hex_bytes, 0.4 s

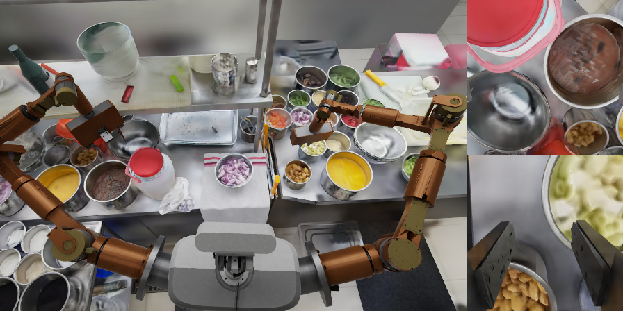R 321 1007 660, 1 98 18, 98 -4 17, 30. L -448 816 536, 9 99 -10, -72 0 -69, 83. Camera 1154, 0 86 51, 100 0 0

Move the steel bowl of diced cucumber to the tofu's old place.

85B85E7F78188017B1A53800800800800800800000
